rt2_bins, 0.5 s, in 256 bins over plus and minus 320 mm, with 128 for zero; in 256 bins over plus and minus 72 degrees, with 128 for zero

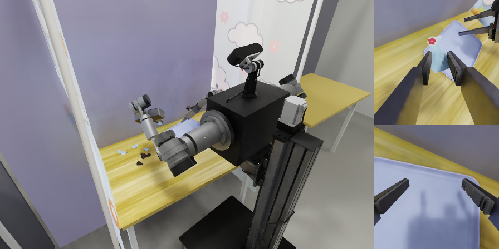R 586 -164 77, 61 17 -78, 33 -94 6, 78. L 559 70 162, 29 -65 -71, -69 -65 31, 22. Camera -445 691 940, 63 -53 -56, -65 -76 0

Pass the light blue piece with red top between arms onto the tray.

0 118 208 153 129 99 158 36 128 128 128 128 128 128 205
